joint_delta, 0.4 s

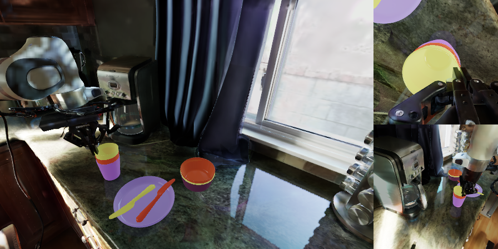R joints -3 -20 29 -151 4 137 -35, 394 159 121, 10 -8 -99, -83 54 -13, 5. Camera 217 -400 493, 67 58 -47, 66 -75 2

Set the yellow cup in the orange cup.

R516461475528514433481559
